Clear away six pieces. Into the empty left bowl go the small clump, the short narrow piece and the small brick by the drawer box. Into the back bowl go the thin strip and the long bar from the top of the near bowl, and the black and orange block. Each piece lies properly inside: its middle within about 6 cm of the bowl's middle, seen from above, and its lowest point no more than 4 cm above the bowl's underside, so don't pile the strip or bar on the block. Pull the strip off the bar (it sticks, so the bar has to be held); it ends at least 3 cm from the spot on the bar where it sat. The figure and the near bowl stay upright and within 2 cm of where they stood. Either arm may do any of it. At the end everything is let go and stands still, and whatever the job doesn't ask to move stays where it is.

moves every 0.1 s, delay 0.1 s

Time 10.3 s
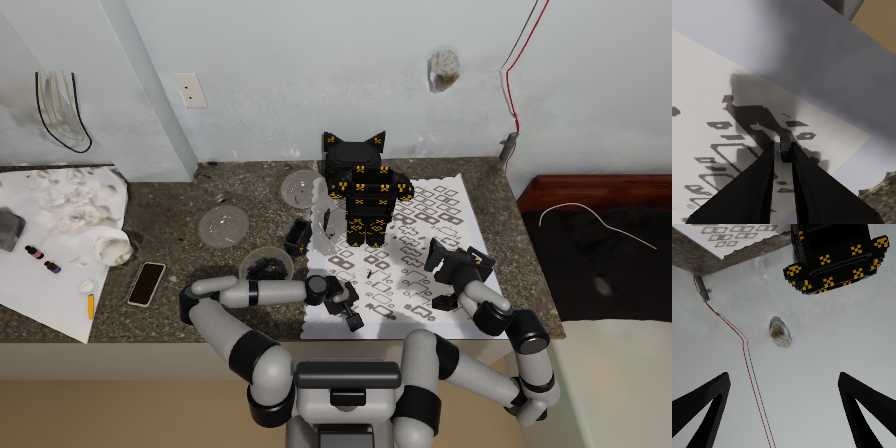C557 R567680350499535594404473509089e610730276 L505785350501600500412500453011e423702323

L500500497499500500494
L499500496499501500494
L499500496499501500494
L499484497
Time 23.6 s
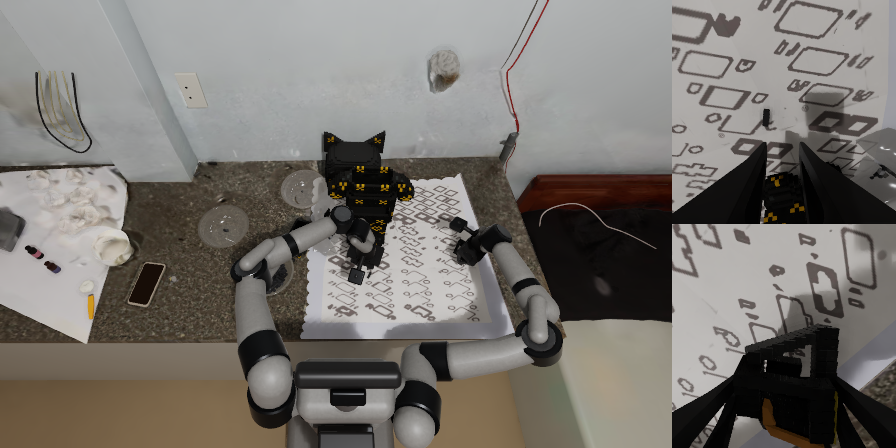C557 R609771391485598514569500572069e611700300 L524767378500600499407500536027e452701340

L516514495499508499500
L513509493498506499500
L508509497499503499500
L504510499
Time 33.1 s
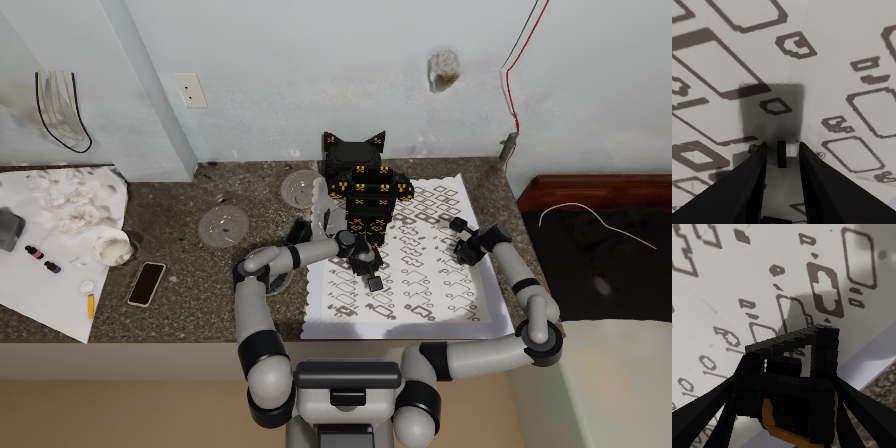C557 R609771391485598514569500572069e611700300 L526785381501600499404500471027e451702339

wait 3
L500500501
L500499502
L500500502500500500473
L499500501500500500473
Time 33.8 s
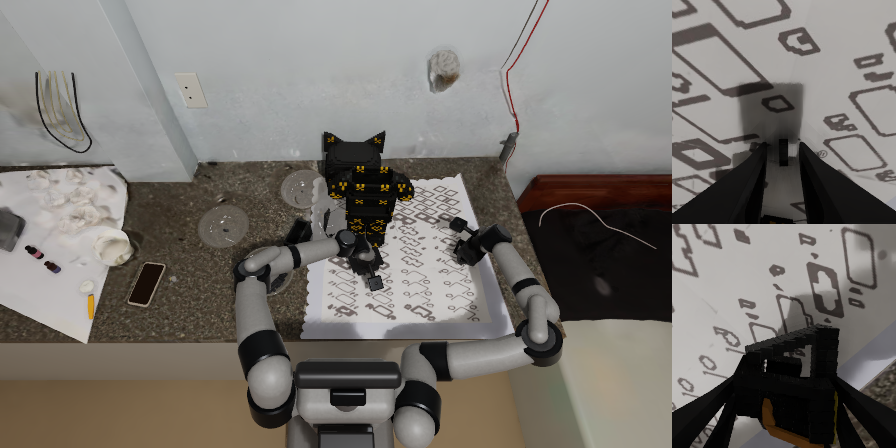C557 R609771391485598514569500572069e611700300 L526785382501600499404500471020e451702339

L499500500500500500487
L499500500500500500495
L499500500500501500495
L499500500500501500495
L499484500
L499468500
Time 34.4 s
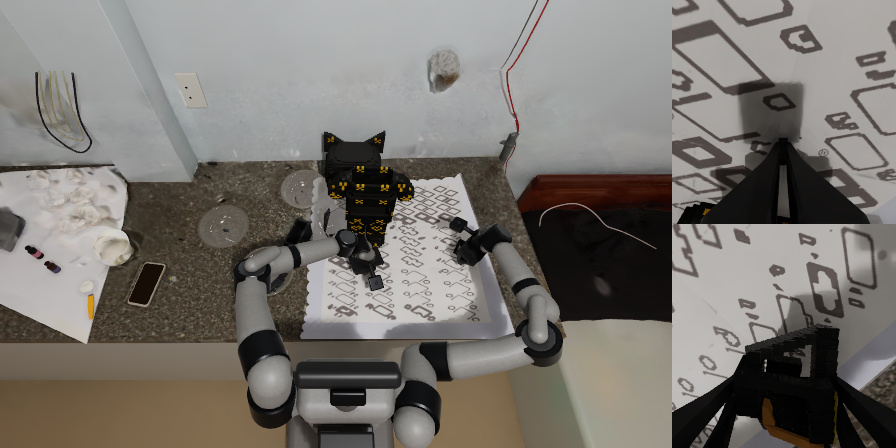C557 R609771391485598514569500572069e611700300 L526785382501600499404500471006e451702339

L499457500
L500452503
L499471500
L498489500
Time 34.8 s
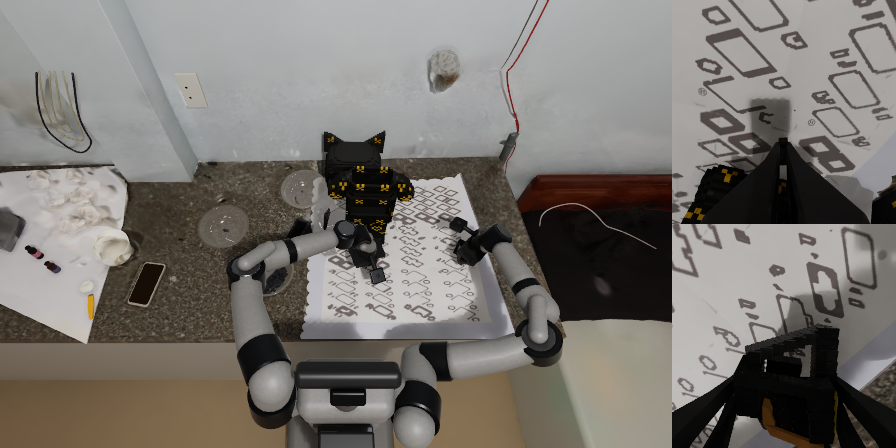C557 R609771391485598514569500572069e611700300 L526771382501600500405501470006e450696337

L499498498
L498500497
L498500497
L498499497
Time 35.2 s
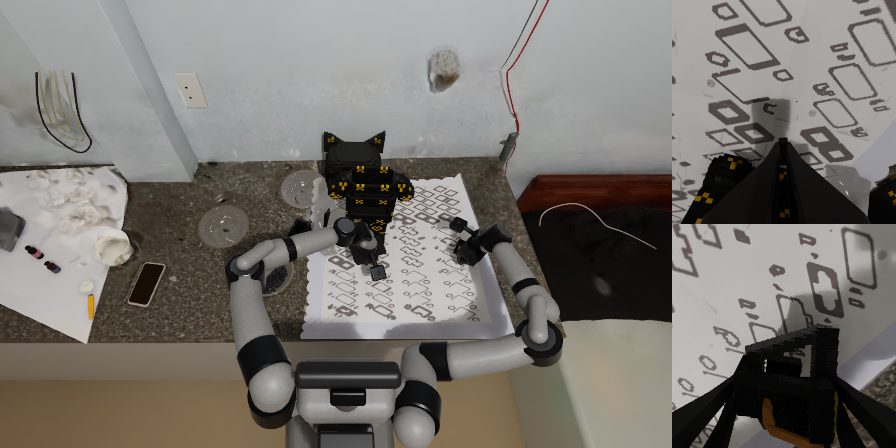C557 R609771391485598514569500572069e611700300 L526769383501600501405501470006e449694337

L499499498
hold
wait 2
R492500494500493500490 L488498501500495500495
R484501487500486500490 L475496502501491500495
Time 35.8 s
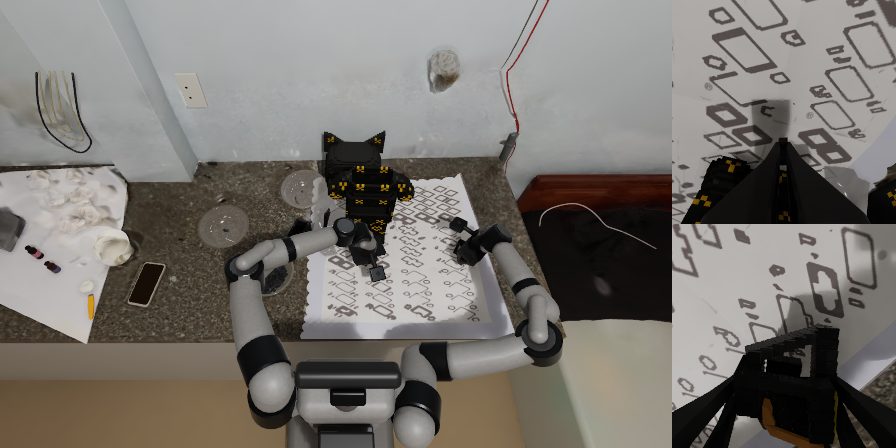C557 R609771390485598514568500573069e611700299 L525769382501600499404501471006e448694337

R479501483500482501490 L465494507502487501495
R480499484501481501490 L463493509502486500495
R479498485501481501490 L464492508502487500495
R478499485501482501490 L464493507502487500495
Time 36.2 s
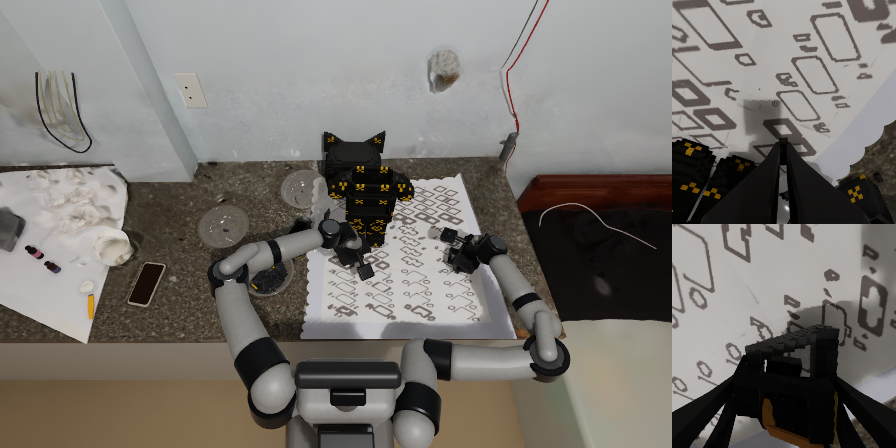C557 R602772383483598509549500587069e614707292 L512768382500600499410500457006e440690332

R479500484501482501490 L464493509503486500495
R480500484501481501490 L465494510503486500495
R481503482500482501490 L465494510503486500495
R480505481499482501490 L465494510502487499495
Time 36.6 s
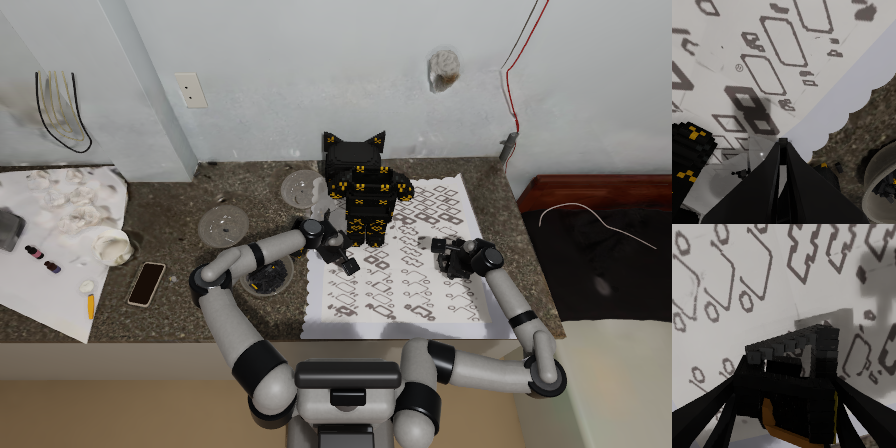C557 R594771377481598506524499597069e615718285 L498766385499600501419500442006e433687327

R480504482499481501490 L465494511502487499495e482499487
R481503483499481500490 L464494513503486500495e483500487
R485507485500485500490 L464496512502486500495
R488510488500487500490 L464498511502487500495
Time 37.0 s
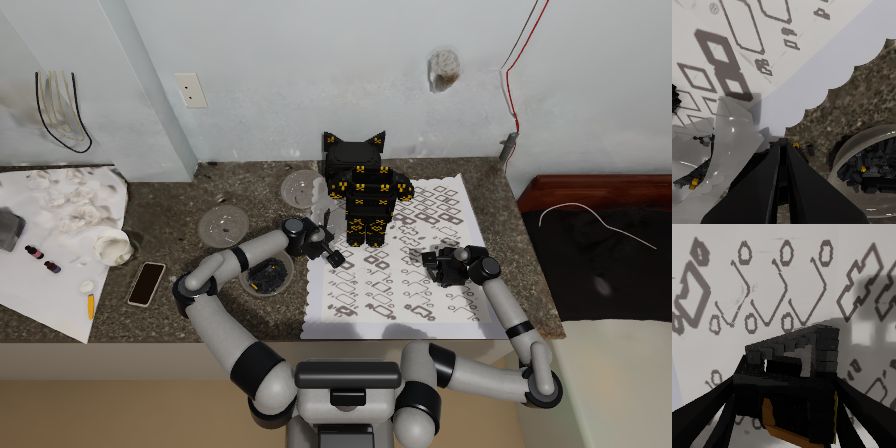C557 R586772371480598500499500600069e615724281 L484764388499600503430501429006e426685321

R493513492499493500490e500499496 L464498513502486500495
R497514495e500496498 L464498514502486500495
R498516497 L463498515503486499495
R499516499 L463498515503486499495
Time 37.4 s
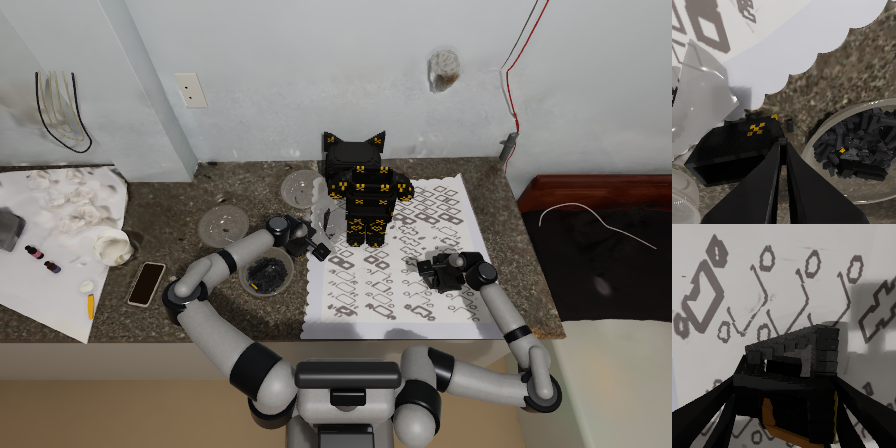C557 R584776368481598498491500600069e615725279 L471764391498600504442502419006e423684317

R500509501 L463498515502485500495
R500504501 L463498516502485500495
L464499516502486499495
L463500515503486499495
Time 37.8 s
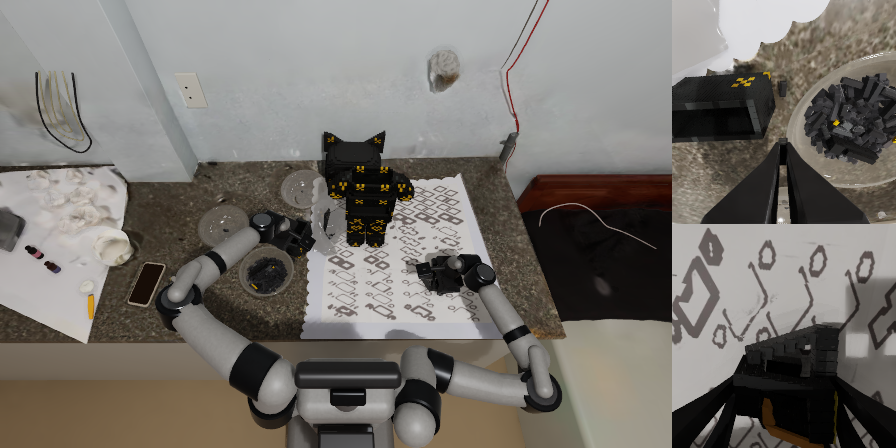C557 R584779368481598498491500600069e615725279 L457763396497600505457504410006e420684315

R500501501500499501522 L463501515503486499495
R500501501501499501522 L463501515502486499495
R500501500500500501520 L463501515502485500495
L463502514502486500495e494510501
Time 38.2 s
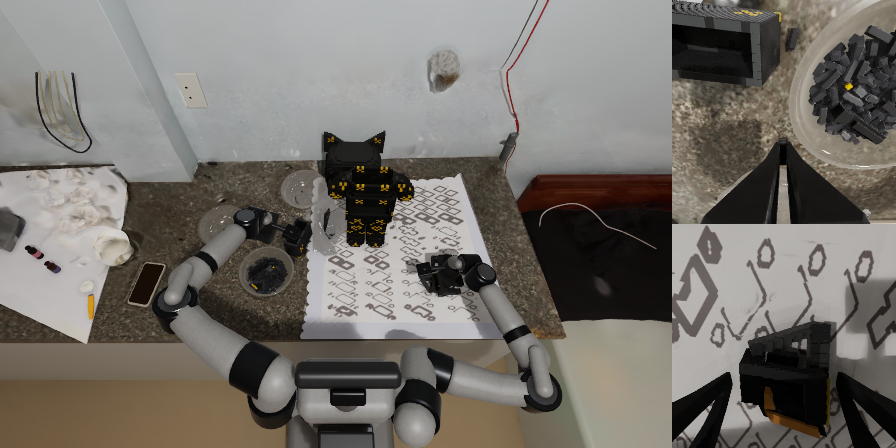C557 R584779368480598498490500599087e615725280 L443763402497600507474506404006e419686314

L464502514502486499495e494511501
L461504512502486500495
R500488500 L460505511501486500495
R500476500 L462505512502486500495
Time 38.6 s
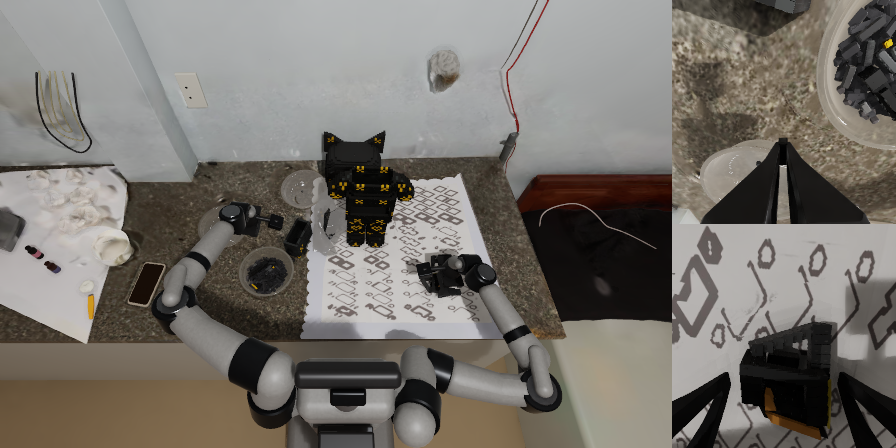C557 R584779368480598498490500600088e615725280 L430763407497600510491509401006e417689315

R500466500 L463503514502486500495
R499462501 L467504513502487499495
R498463499 L468505513502487499495
R497465498 L466507512502487500495
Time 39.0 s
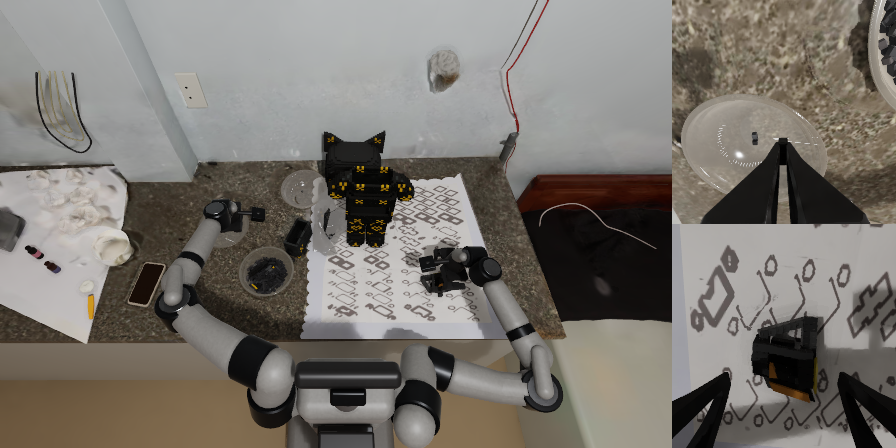C557 R584767368480598498489500599088e615724280 L415763411496599511510511401006e418692317

R496465498506496496500 L469513511502488500495
R495464499511492492500 L473519510501489499495
R494466497512490490500e498498491 L485530506500493500495
R494472495511490490500 L495537503
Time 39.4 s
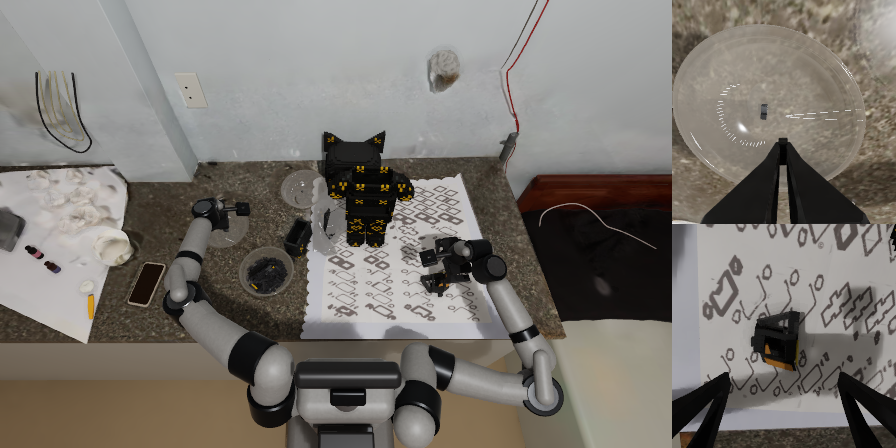C557 R583751369487599510483488598088e614723279 L403768415495599512525513404006e419696321

R493477494509490491500 L502535502
R493473495510490491500 L500531501
R492471496510489490500 L499522502
R493471496510490490500 L500518503e499514502
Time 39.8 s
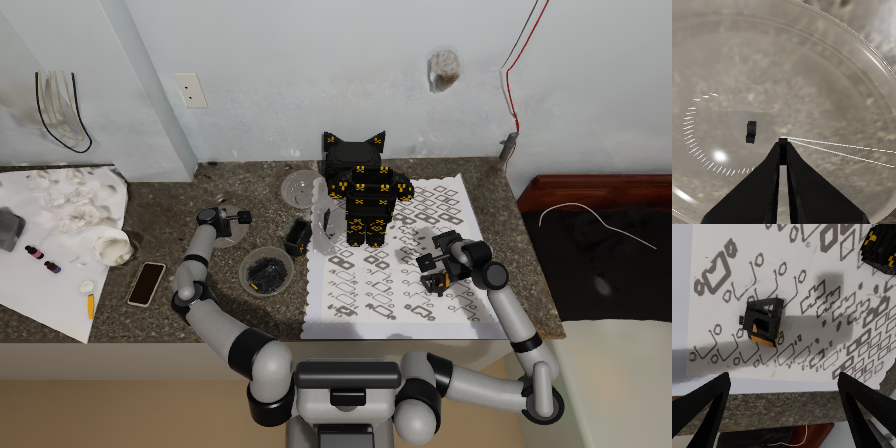C557 R580736368499596528464473589088e613722275 L402781415495599511527512404006e420703323

R494472495511490491500 L501512502501500500514e499510501
R494470495511490491500 L502508500500500500514
R493469494512490491500 L500502501501500500512
R493465493514490490500 L500500502
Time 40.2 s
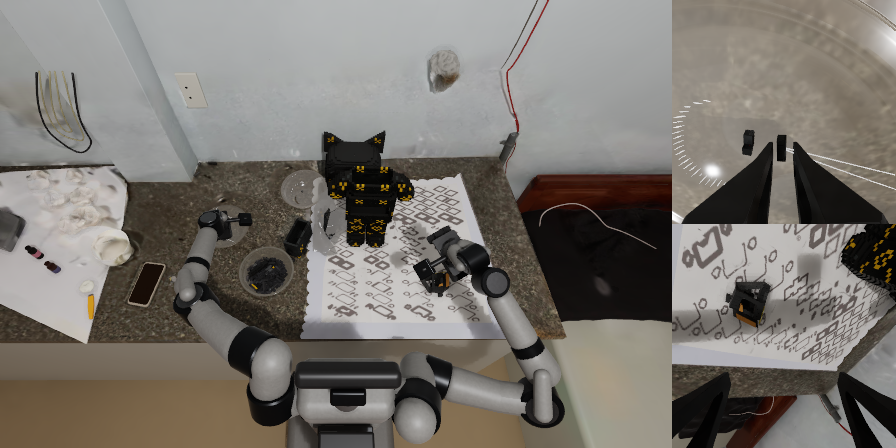C557 R577726367505591541450467580088e613721274 L402784415495599512527513405017e420705324

R494468492513490490500 L501490502
R494469492513491491500 L501480502
R494470492514491491500 L498467501
R494471491514490491500 L497458502
